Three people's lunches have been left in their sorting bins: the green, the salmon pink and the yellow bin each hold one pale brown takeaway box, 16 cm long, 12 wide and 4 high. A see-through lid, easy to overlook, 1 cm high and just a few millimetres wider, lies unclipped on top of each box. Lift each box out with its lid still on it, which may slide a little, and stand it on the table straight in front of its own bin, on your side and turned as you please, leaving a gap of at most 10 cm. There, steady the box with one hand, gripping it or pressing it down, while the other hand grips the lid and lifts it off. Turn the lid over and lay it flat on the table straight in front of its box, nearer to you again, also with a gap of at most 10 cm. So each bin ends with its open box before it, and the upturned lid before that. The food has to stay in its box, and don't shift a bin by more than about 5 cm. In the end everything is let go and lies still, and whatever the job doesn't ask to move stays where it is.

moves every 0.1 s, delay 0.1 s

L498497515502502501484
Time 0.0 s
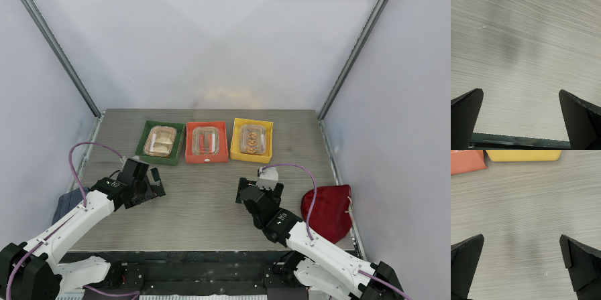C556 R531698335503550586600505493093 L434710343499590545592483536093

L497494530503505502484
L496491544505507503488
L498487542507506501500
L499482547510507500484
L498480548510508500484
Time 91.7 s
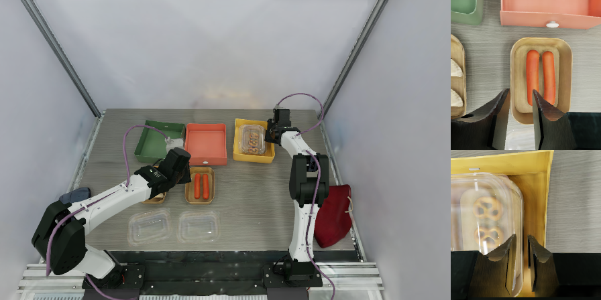C556 R556722412493574567599515495012 L466703364508575566598484506026

R502507498
R502504499
R502500499
R502498499
R502498499
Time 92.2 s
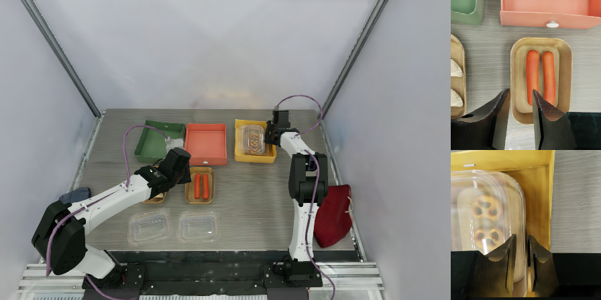C556 R555724412492575566599515494012 L466703364508575566598484506026

R502498499
R502498499
R502498499
R502498499
R502498499
R502498500
R502498499
R502498500
R502498500
R501498500
R501498499
R501498499
R502498500500500500488 L506499498505505504500
R502498499500500500488 L512499496510510509500
R501498500500500500494 L516498495515515513508
R501498500 L520493496518517514508
R501495500 L518487501521517514510
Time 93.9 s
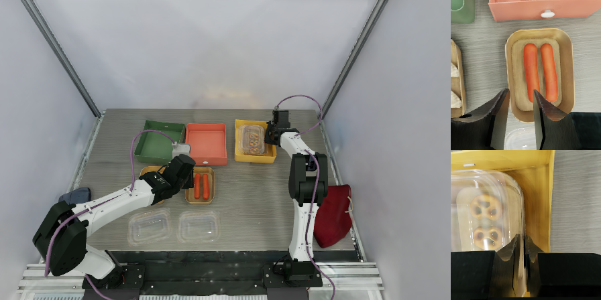C556 R555724412492575566599515494003 L470706361510572568600492495031

R501492500 L518484504522517514505
R501482500 L518484505523517514508
R501473500 L518484504523517514505
R500458500 L517485504522516513508
R499448501501500502497 L516484505520514511505
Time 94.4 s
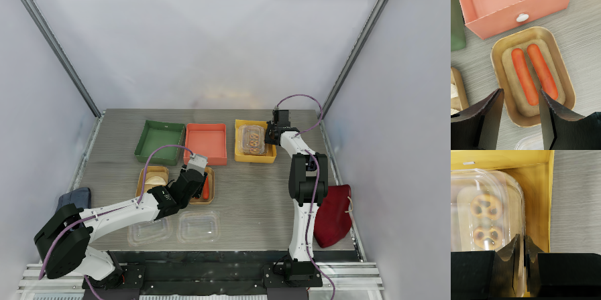C556 R555723411492576564599515494003 L479705357516560579595512472043

R498442504504500502497 L514483506518512509500
R499449504505500502497 L510484507514508506500
R498451502505500503497 L509488505512506505500
R498450502505501503497 L508490504510505504500
R498445505507501503497 L508492503509505504500
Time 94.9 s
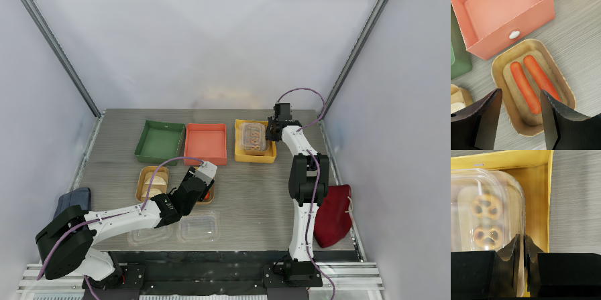C556 R555717411492579561599514493003 L484702357522549584588526461047

R498445506508501503497 L507494503508505504500
R498449505508501503497 L506495503507504504500
R498451503507500503497 L505497503506503503500
R498450504508500503497 L505497502505503503500
R498449505508500503497 L505499502505503503500
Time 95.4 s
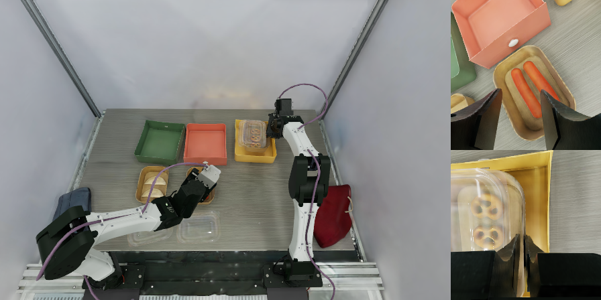C556 R555712411492580560599515492003 L486700356525545586585533458047

R498450505509500503497 L505499502505503503500
R498453505508500503497 L505500502504502502500
R498457504508500503497 L504500502503501502500
R498459504508500503497 L503500503
R498461504508500503497 L502501503
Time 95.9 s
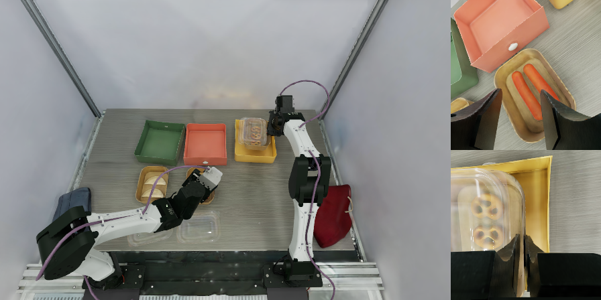C556 R555708411492579560599515492003 L487700356527542587583536457047

R498461505509500503497 L502502503
R498461505509500503497 L502502503
R498461505509500503497 L502501503
R498461505509500503497 L502502503
R498461505509500503497 L502502503
R498461505509500503497 L502502503
R498461505509500503497 L502502503
R499463505509500503497 L502502503
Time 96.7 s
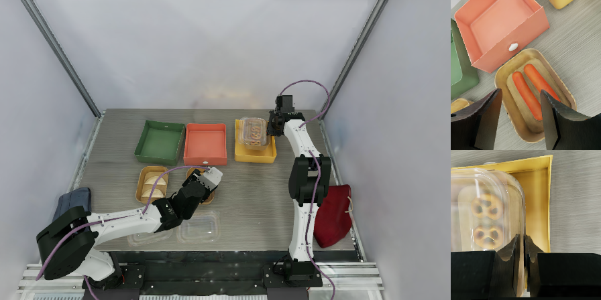C556 R555707411492579561598516492003 L487699356527542587583536457047

R500469505507500502497 L502502502
R501481505505500501497 L502501501
R502493505
R502502502
R502502502
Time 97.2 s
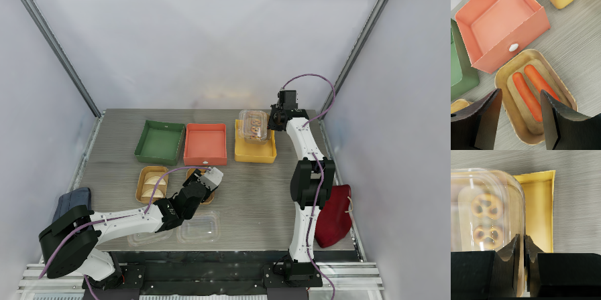C556 R554699412490575566598519494003 L487700356526542587582537457047

R502502502
R503502502
R503502502
R502502502
R502502502
R502502502
R503502502
R503502502
R503502502
R503503487 L505499499503504502508
R504503472500499500497 L509498498507507505508
R504503459500498500497 L512499496509510508506
R503497458502497499497 L512501494511512510505
R502494462505496499497 L510503494511512511505
R502499463504495499497 L510502495511512511500
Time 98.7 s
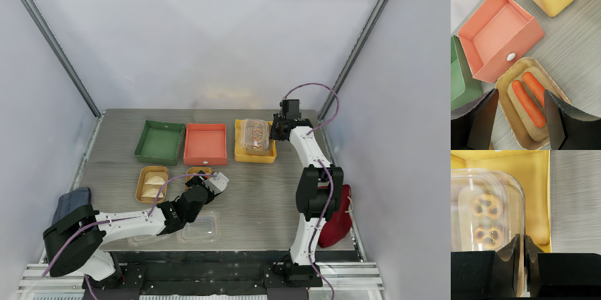C556 R555699398489576564598519493003 L492699355532536588576546454057

R503505461503495498497 L512500495511513510505
R504507461502495498497 L513499494512514510505
R503508461501495498497 L514500493512515510500
R502507460501495498497 L514501493512515511505
R502507460501495498497 L515500493512515511500
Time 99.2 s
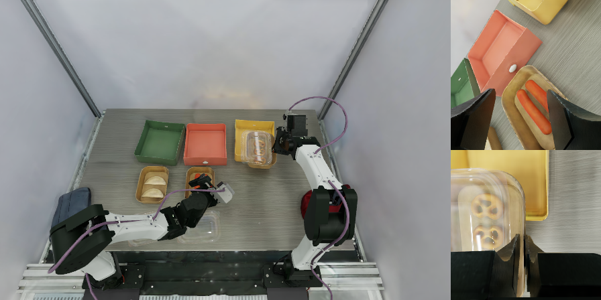C556 R556698381487575565598519497003 L496699352539528587562562452063

R503509458501495498497 L515499492511515510500
R503512458500494498497 L516499491512516511505
R503516458500494498497 L518500491513517512500
R502517467499495498497 L515501492511515510500
R501527476499495498497 L517501491512517512500
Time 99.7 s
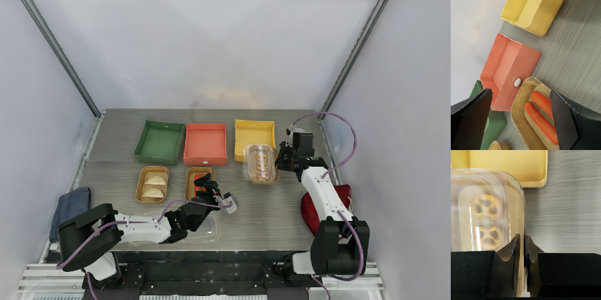C556 R556698363485574566598519501003 L502699349549522584546576453071

R501535484499496498497 L518500490514518512500
R501547490498497498497 L521499488516521514508
R501552495498497498497 L522501487517522515508
R501550502500498498497 L523501486517523516510
R501552506501498498497 L524499486517523515505
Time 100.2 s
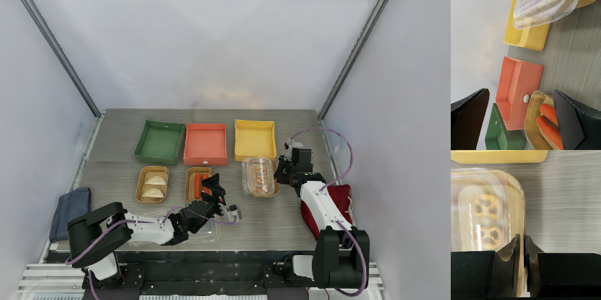C556 R556708356484574565598519503003 L508700346561518577524589460079

R501556505500498498497 L523500486517522515508
R501557504500498498497 L523501486517522515505
R501541504500498498497 L523504488516521514507
R501526505501498498497 L523505490515520513500
R500514504501498498497 L523510494513518511505
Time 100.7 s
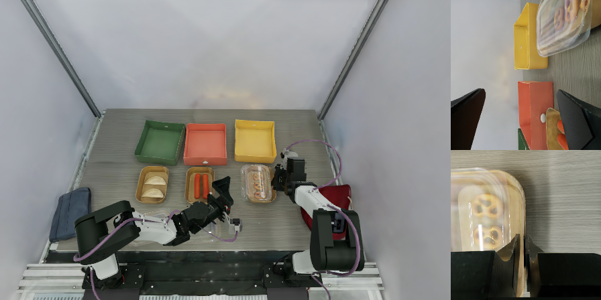C556 R557724357484575565598519503003 L516703341574518565498597475089

R500512502500498498497 L524511498512517508500
R500515498498498498497 L522518506509512504500
R500516496497498498497 L519523513506508501500
R500517495497498498497 L513515512504505498500
R500517495496498498497 L513510513502504497500
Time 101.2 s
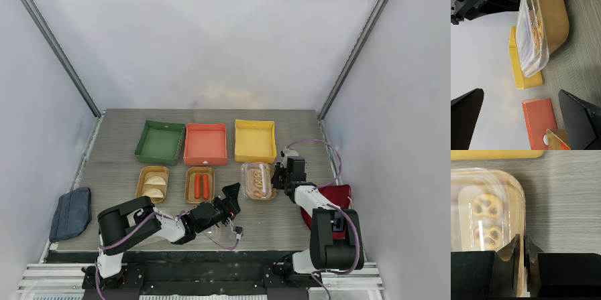C556 R557723359484572568598518503003 L522715340580522556483597485092

R500517494496498498497 L514502513502504495500
R500518494496498498497 L515498513502503494500
R500518494496498498497 L514500514501502496500
R500518494496498498497 L513499512501502497500
R500518494496498498497 L514496512501502497500
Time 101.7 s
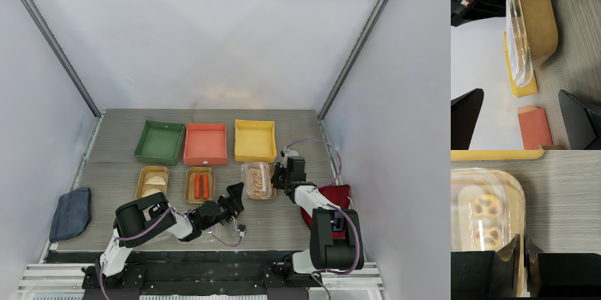C556 R557723359484572568598518503003 L527720344581520555484598487092

R500518494496498498497 L510496510500502498500
R500517494496498498497 L507498508
R500512495497499498497 L506500508
R501508496 L507502509
R502508495 L508505509
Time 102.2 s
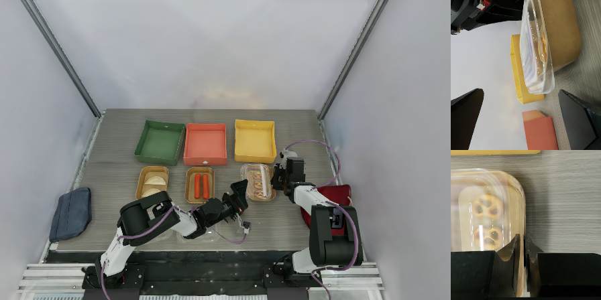C556 R557725359484573567598518504003 L531718346581517555487599489092

R501508495 L507506509498502501500
R501507495 L505506507498502501500
R501508495497499498497 L503505506498502501500
R501508495 L501504504498502501500
R501507495 L501504504498502501500
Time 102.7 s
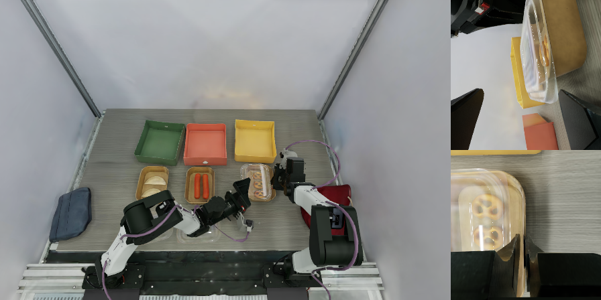C556 R557725359484573567598518504003 L533718348582517555487599489092

R501507495 L500503504498502501500
R501507495 L500503504
R502507495 L500503504
R502507495 L500503504
R501507496 L500503504
R501507495 L500502503
R501507495 L500502501
R501507495 L501502499
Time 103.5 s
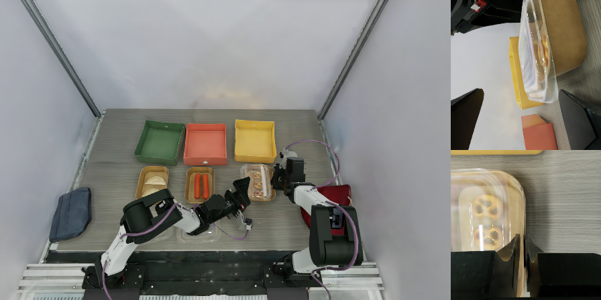C556 R557725359484573567598518505003 L533719349582518555486598488092

R501507495
R501507495
R501507495
R501507495 L501500499500500500460
R501507496 L501500499500500500460
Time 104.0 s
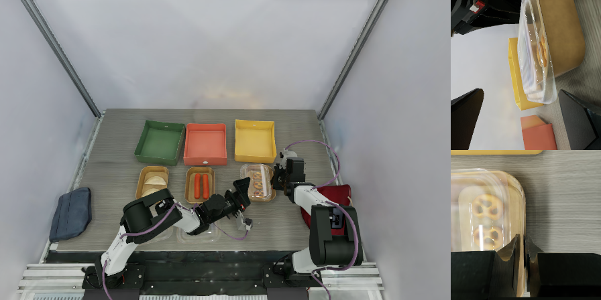C556 R557725359484573567598518505003 L533719349582518554486598488087

R501507495 L500500500500500500460
R501507496 L500500500500500500460
R501507496 L500500499500500500460
R501507496 L500500499500500500472
R501507495 L500500499500500500492
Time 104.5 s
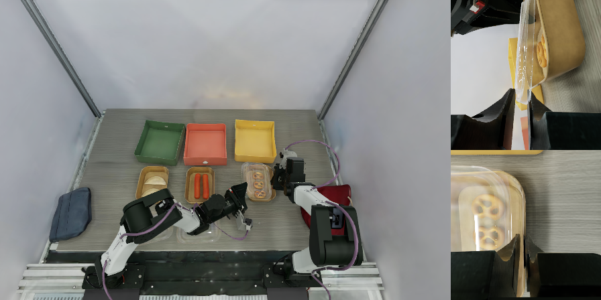C556 R557725359484573567598518505003 L533719349582518554486598488013

R501507495 L500502499
R501507495 L500502499
R501507495 L500502499
R501507495 L500494499
R501507495 L500485499499500500504
R501507495 L500477499
R501507495 L500469499499500500490
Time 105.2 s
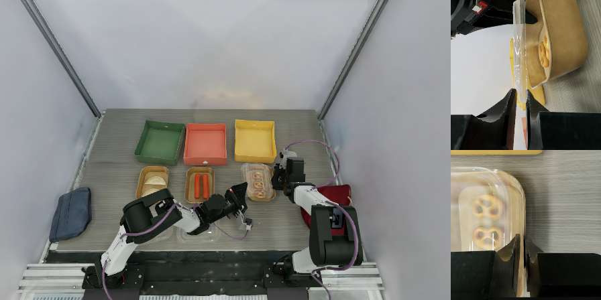C556 R557725359484573567598518505003 L533718349582518554486598489011

R501507495 L493461498
R501507495 L487458497
R501507495 L474464492499500500492
R501507495 L463470487499500501493
R501507495 L469480488499500501493
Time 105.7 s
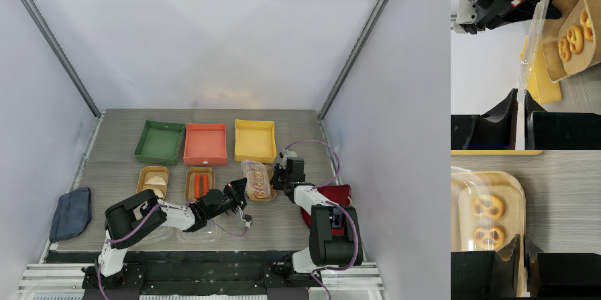C556 R557725359484573567598517505003 L530707348583518554486598488007

R501507495 L471477483499498500494
R501507495 L473473478500496499494
R501507495 L466472470499494500494
R501507495 L464466468500492500494
R501507495 L475473476500494499494
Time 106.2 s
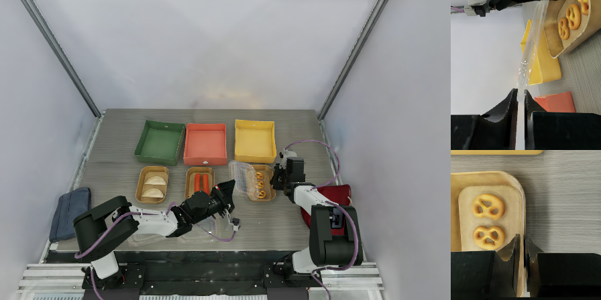C556 R557725359484573567598517505003 L518699342581520555484598487007

R501507495 L483487487499495499494
R501507495 L489501496498496501494
R501507495 L490510498497496502493
R501507495 L492507498498497501494
R501507495 L493504498498497500494
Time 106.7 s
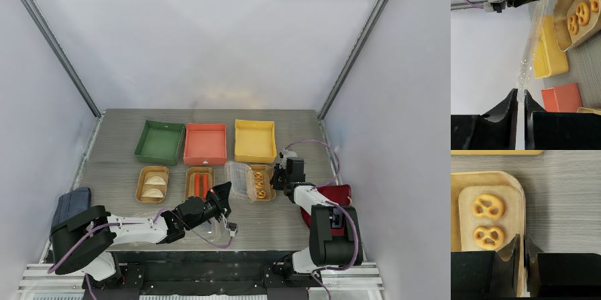C556 R557725359484573567598517505003 L515693338580519557485598488007

R501507495 L494503497
R501507495 L494503497
R501507495 L494502497
R501507495 L495502497
R501507495 L495501497
R501507495 L495501497
R501507495 L495501497
R501507495 L495501497
R501507495 L495501497
R501507495 L495501497
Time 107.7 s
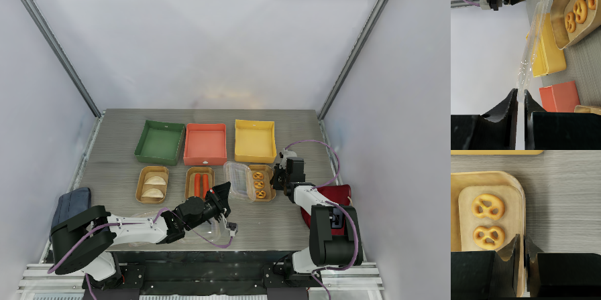C556 R557725359484573567598517505003 L515694338579520558485598487007

R501507495 L496498498
R501507495 L498495499
R501507495 L499492499
R501507495 L500492499
R501507495 L500492499
R501507495 L500492498
R501507495 L500492498
R501507495 L500492498
R501507495 L500492498
R501505495497500500514 L500492498483496485494
R501503495497500500511 L500493498465491473494
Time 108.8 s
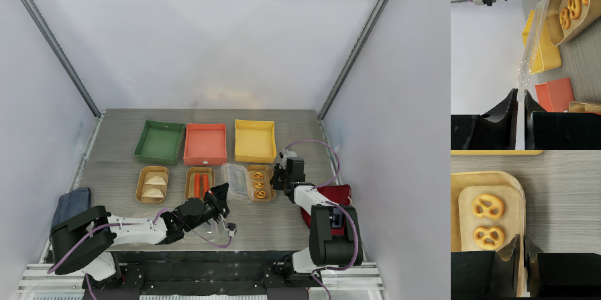C556 R557725359484573567598517505003 L513696338577522560485598484007

R501501495497500500523 L500495499449487462494
R500495497499501500513 L503496500441485457494
R500485501500501500510 L505495501437484454494
R500477504 L505495502435483453494
R500468508 L503495502433483452494
